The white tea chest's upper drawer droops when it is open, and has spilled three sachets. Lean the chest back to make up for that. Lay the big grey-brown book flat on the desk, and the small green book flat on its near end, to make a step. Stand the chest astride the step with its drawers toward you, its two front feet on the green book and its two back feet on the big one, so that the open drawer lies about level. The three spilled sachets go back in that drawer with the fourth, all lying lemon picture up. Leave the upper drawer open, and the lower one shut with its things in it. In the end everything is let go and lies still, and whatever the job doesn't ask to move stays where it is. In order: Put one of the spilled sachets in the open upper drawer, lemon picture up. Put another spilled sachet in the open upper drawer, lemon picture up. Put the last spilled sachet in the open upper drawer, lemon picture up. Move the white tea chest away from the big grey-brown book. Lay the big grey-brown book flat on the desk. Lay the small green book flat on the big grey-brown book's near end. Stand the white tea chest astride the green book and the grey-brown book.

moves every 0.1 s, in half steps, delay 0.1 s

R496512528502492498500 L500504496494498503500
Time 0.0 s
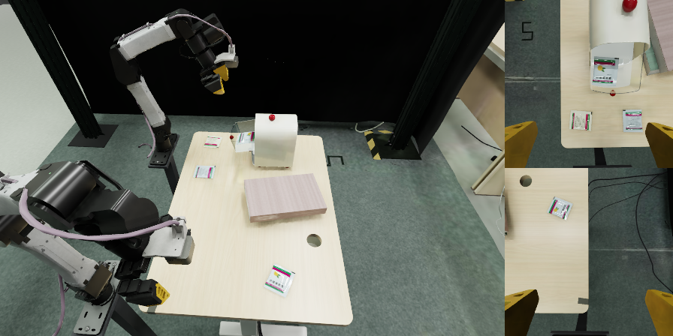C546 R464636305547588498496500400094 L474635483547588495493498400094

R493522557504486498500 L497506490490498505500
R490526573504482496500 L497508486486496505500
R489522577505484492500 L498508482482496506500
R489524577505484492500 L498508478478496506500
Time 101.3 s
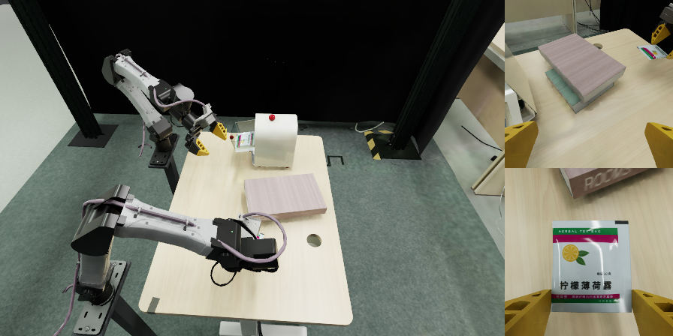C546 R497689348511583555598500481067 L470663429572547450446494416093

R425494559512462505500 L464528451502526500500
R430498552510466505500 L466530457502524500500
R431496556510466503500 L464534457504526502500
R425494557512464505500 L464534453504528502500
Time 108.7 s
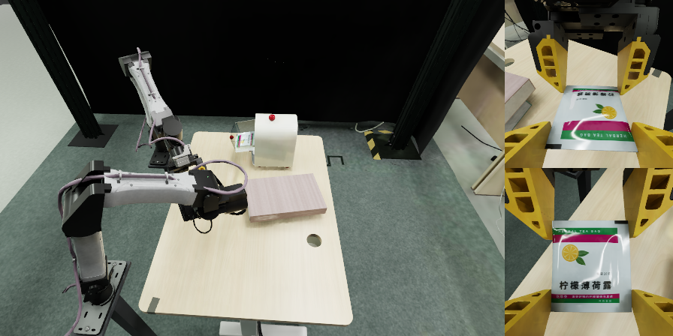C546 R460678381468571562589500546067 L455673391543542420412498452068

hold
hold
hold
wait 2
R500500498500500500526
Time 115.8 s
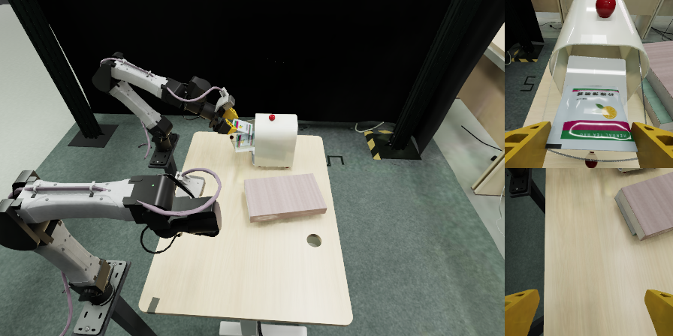C546 R464655354504576565599507486093 L485668468586552499500498400068

L516506495500502504500
L516502497
L516502497498500502500
L516500497498500502500
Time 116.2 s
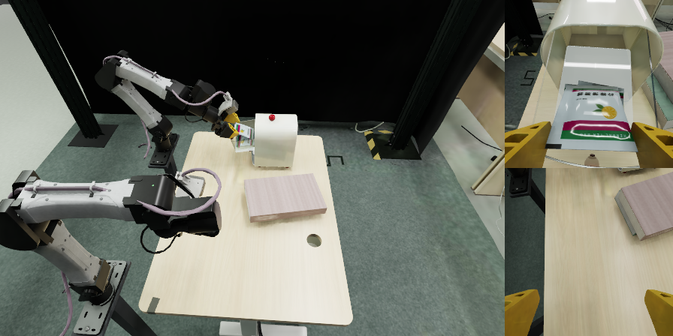C546 R464655354504576565599507486093 L486672468584554500500499400068

L516498497
L516490495
L514484495
L510482495
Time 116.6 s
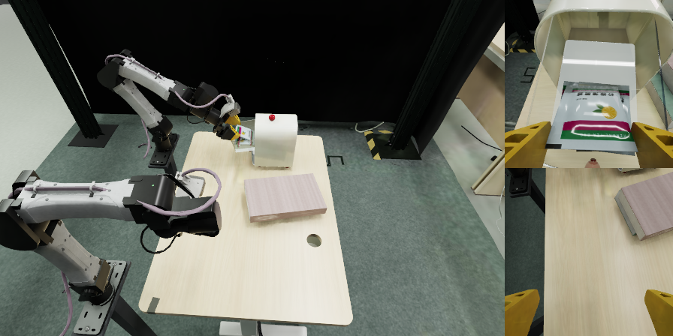C546 R464655354504576565599507486093 L487674468583556500500499400068

L510480495
L510482495
L510480495
L510482495
L508484497
L504492498
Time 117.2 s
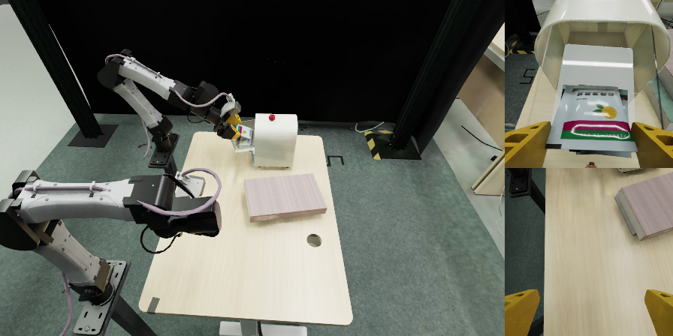C546 R464655354504576565599507486093 L488672468583555499500498400068

L502496498
hold
hold
hold
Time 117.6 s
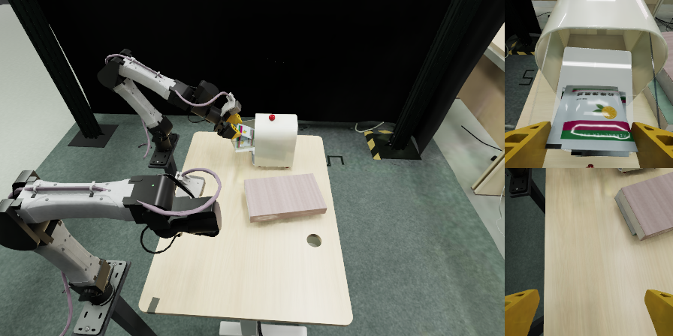C546 R464655354504576565599507486093 L488672468584555499500498400068

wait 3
L500500500500500500514
L500500500500500500512
L500500500500500502505
hold
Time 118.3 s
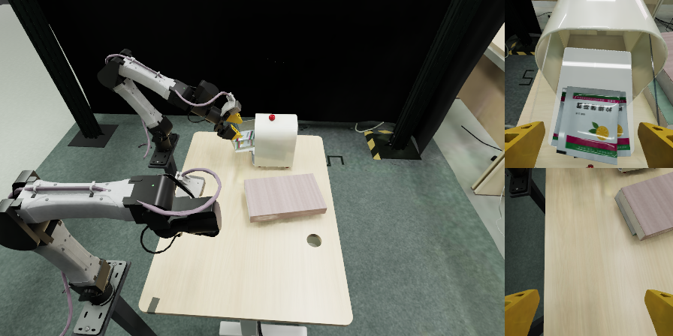C546 R464655354504576565599507486093 L489671467584555499500498400080

hold
L498504500
L496506500
L498504500
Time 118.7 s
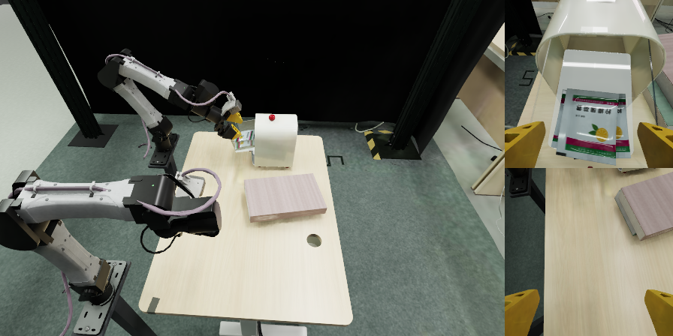C546 R464655354504576565599507486093 L489671467584555499500498400080

L494462501499500488500
L490422501500502474500
L508382497498502478500
L530364495499502490500
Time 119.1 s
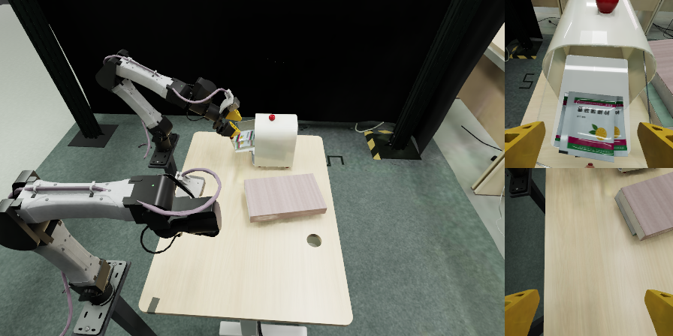C546 R464655354504576565599507486093 L488663468587550498500497400080

L557390491503504506500
L567430490503504516500
L562468493504504520500
L554484493504504518500
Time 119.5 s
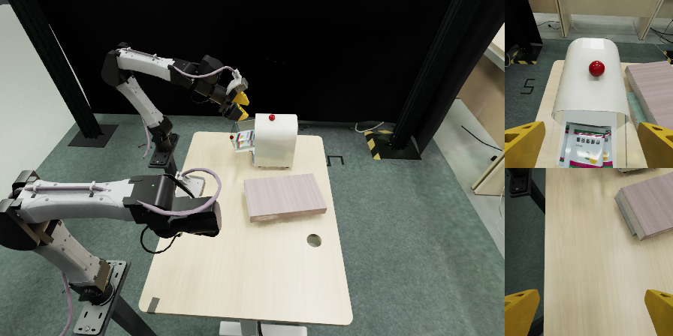C546 R464655354504576565599507486093 L499648465582557498499497400080

L546486494503504512500
L540490497503504510500
L532496499503504510500
L526498500503504508500
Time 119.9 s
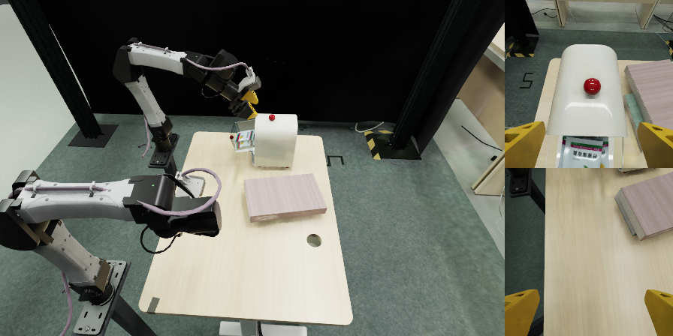C546 R464655354504576565599507486093 L505646464578562497498498400080

L522496500503504506500
L520498500503504506500
L518498502503502506500
L518500502503502508500
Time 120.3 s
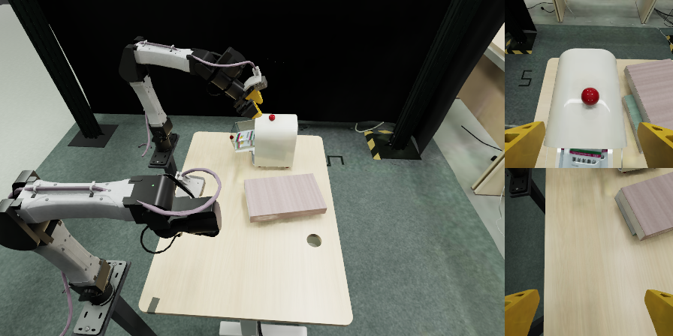C546 R464655354504576565599507486093 L509646463575566497497498400080

L516500503503502506500
L512500503
L506502503
L502504504
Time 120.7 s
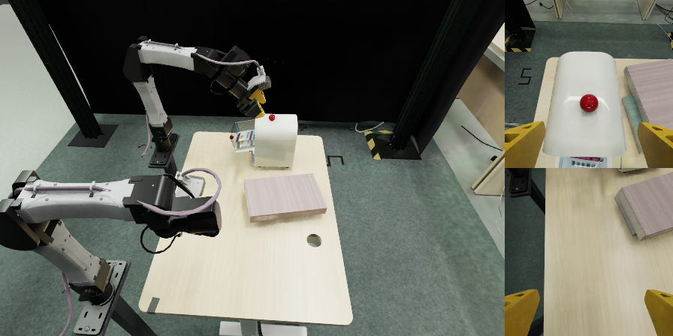C546 R464655354504576565599507486093 L511645463574567496497498400080

L502504504
L502504504
L502504504
L500504504
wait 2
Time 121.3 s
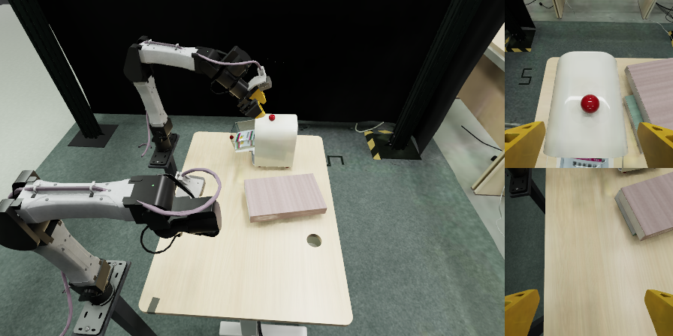C546 R464655354504576565599507486093 L511646464574567497497499400080

hold
hold
L512518501500500500495
L522530500500500500495
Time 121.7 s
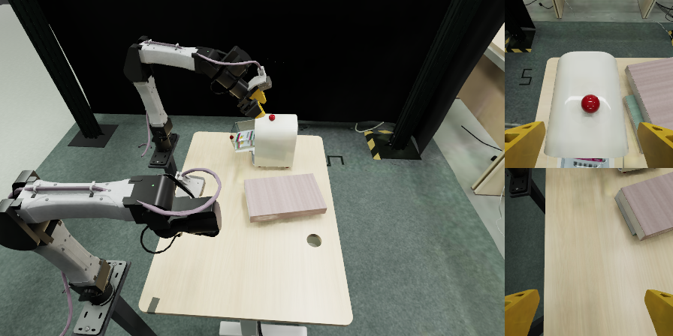C546 R464655354504576565599507486093 L511646464574567497496499400078

L528542500500500502494
L514542499500502504494
L510542501501502506494
L508538501500500504494
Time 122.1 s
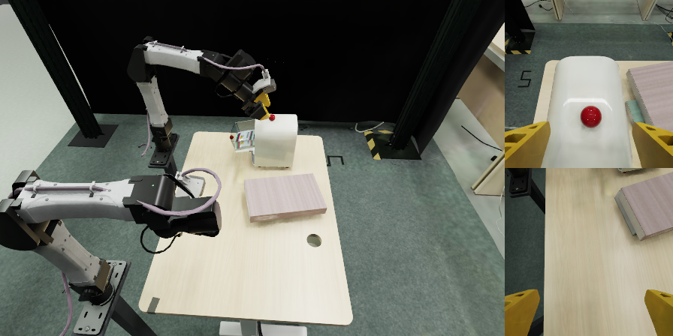C546 R464655354504576565599507486093 L515649464575566496496499400069

L510538499500500504494
L508540499500500504495
L506540499
L506540499
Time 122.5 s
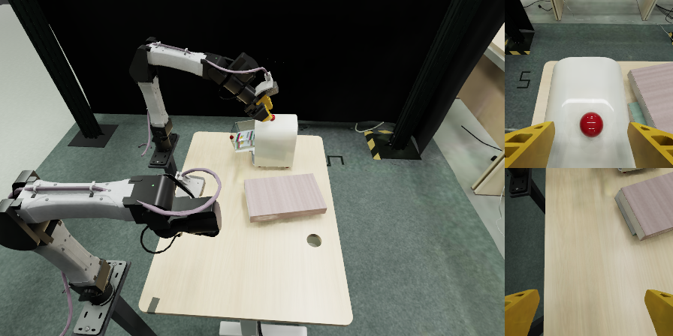C546 R464655354504576565599507486093 L518651464575566496496499400062

L504540500
L504536500
L500530502
L498526502
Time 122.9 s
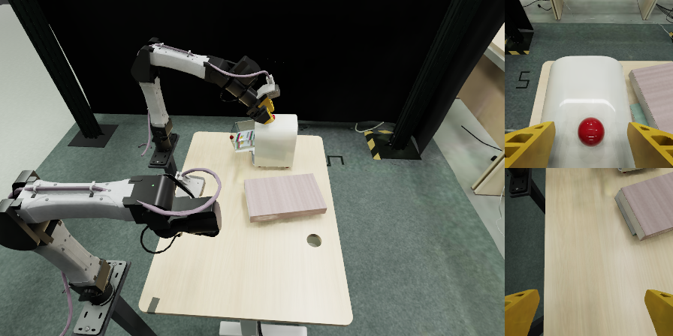C546 R464655354504576565599507486093 L519654463575566496496499400062

L496522500
L496522500
L496522500
L496518500
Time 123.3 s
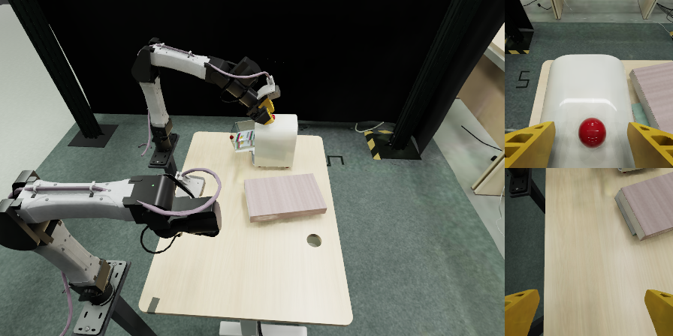C546 R464655354504576565599507486093 L519655464574567496496499400062

L498510500
L498506500
hold
hold
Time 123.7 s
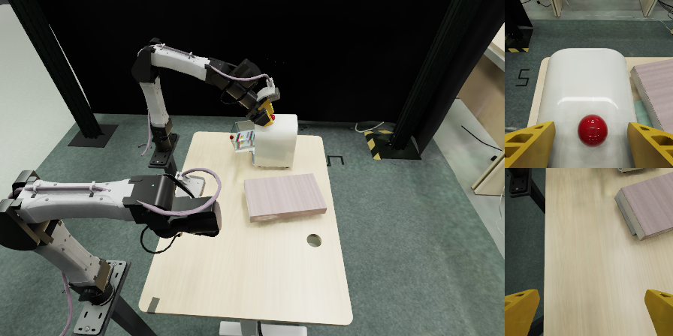C546 R464655354504576565599507486093 L518657464574568496496499400062

L500498500500500500460
L500498500500500500460
L500498500500500500460
L500498500500500500476
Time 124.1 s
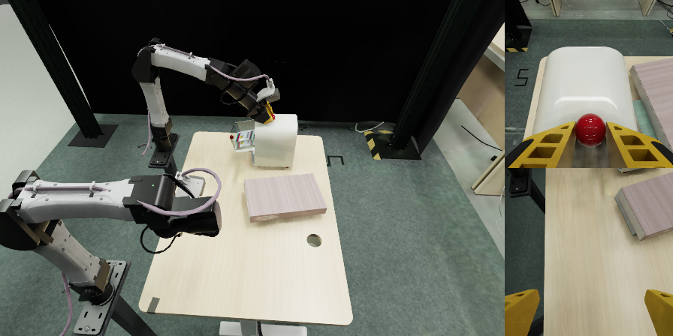C546 R464655354504576565599507486093 L518657463574568496495499400024

L500498502500500500477
L500498502500500500477
hold
hold
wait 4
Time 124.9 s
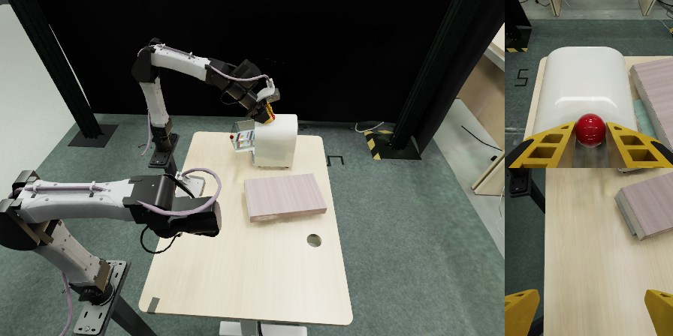C546 R464655354504576565599507486093 L518657463574568495495499400024

hold
L502466502
L500434502
L504400500
L510372495499500488490
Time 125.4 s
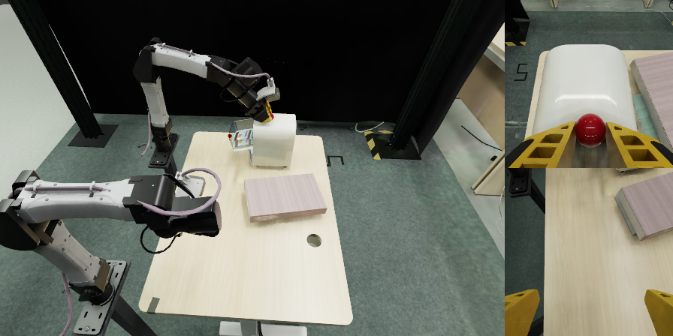C546 R464655354504576565599507486093 L516656464567574496495499400024

L520378494498500478490
L524388494497500470490
L520406494498500472490
L514422495498500476490
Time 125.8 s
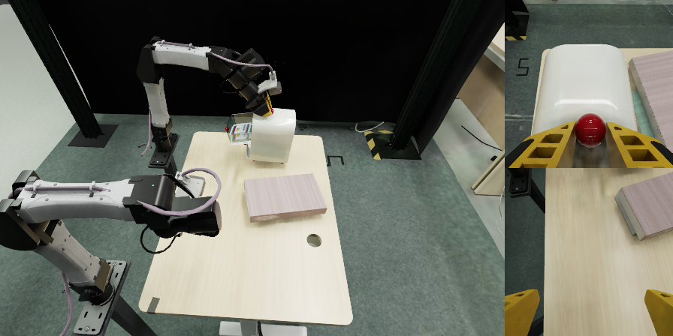C546 R464655354504576565599507486093 L517650464566575496495499400024

L514422495498500476490
L514422495498500476490
L512430495498500478490
L506446496498500482490
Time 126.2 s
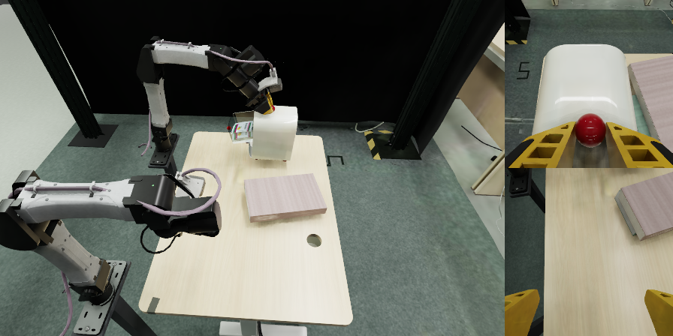C546 R464655354504576565599507486093 L519645464569572495495498400024

L500464496499500488490
L494474499501500494490
L492476499501500494490
L494478501
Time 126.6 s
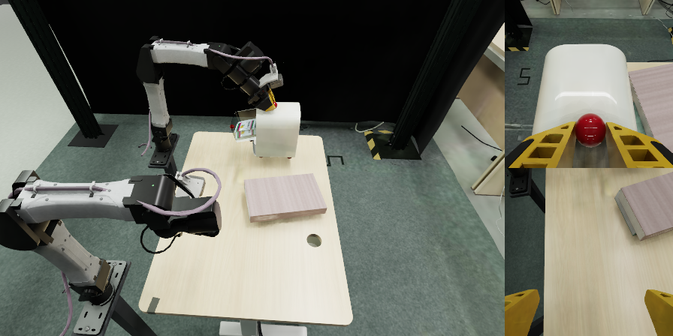C546 R464655354504576565599507486093 L519643464572570496496498400024

L494484501
L498496498
L502504498
L502506498
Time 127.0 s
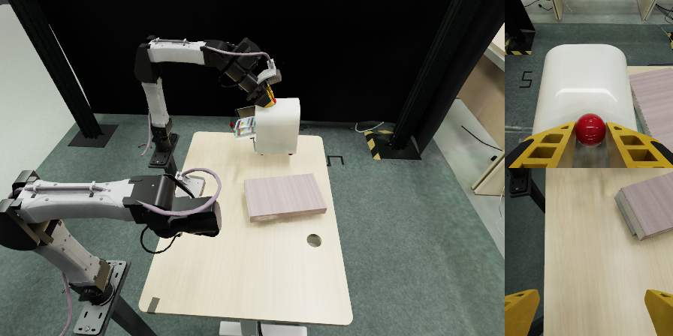C546 R464655354504576565599507486093 L518640464573568496496499400024

L502506498
L522506518500508504490
L544504540501514506490
L545508538501514506490
L556528547503518510490
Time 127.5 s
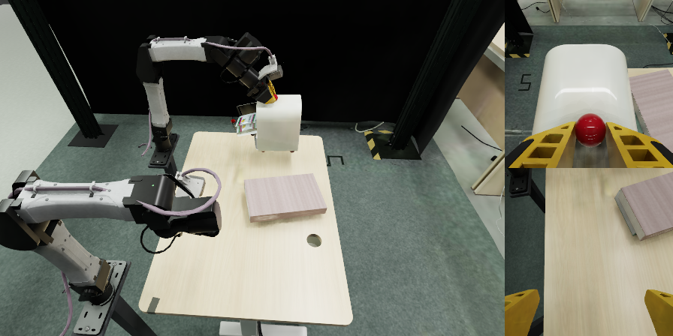C546 R464655354504576565599507486093 L522635468575566494493499400024

L558542549501522516490
L560544545499524516490
L556548539499524512490
L545546530499524510490
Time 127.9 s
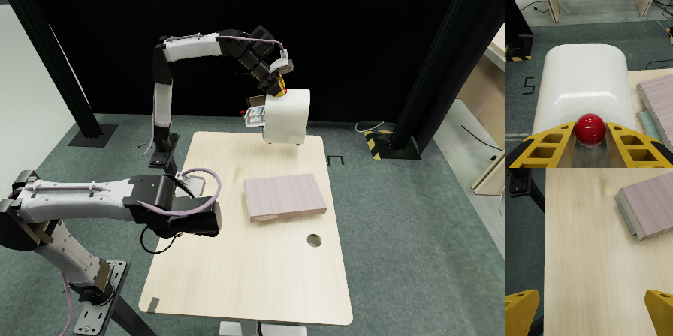C546 R464655354504576565599507486093 L530637478571570492487501401024

L536546521497522510490
L532546517495520510490
L523544508495516508490
L516548505493512509490
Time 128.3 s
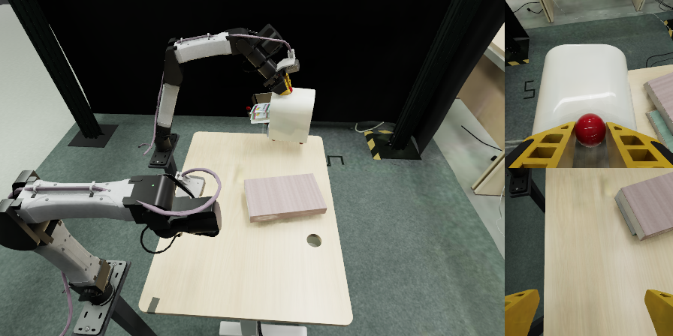C546 R464655354504576565599507486093 L535639482569571488481502402024

L512550501493510509490
L512554501493510509490
L512560503493508509490
L510570503493508511490
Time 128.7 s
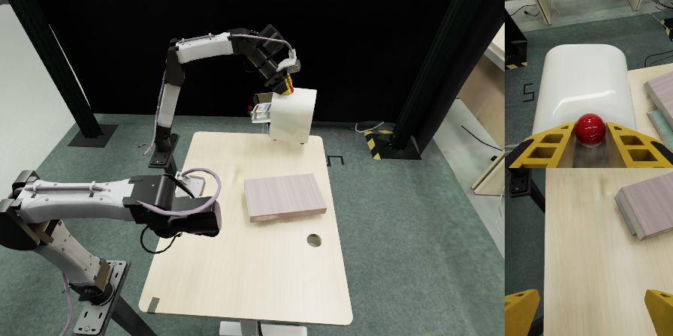C546 R464655354504576565599507486093 L536639481571569486478503402024

L506580503493506515490
L500580504491506517490
L500570502491506515490
L502560502493506513490
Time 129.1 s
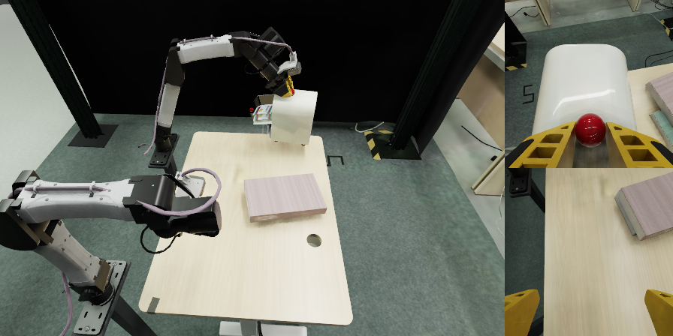C546 R464655354504576565599507486093 L537642482570570486478502403024

L502556502493506513490
L500556502493506513490
L500556502493504513490
L502552500493504513490
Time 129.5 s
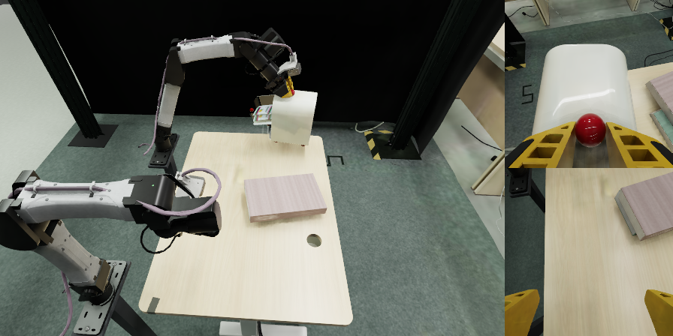C546 R464655354504576565599507486093 L537644482569570484477501403024

L502540498495502510490
L500522496497502506490
L498504496
L498496498
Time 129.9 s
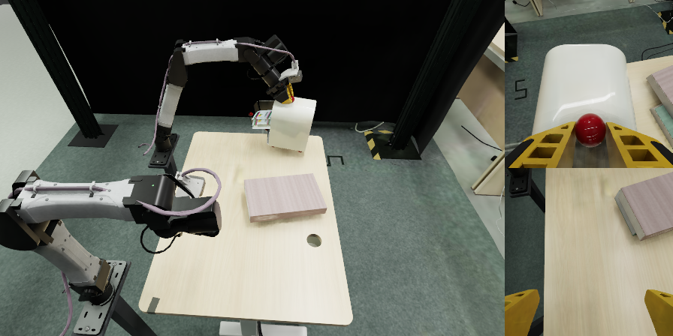C546 R464655354504576565599507486093 L537649482566573482476498403024

L498494500
L498496500
L498494500
L498494502
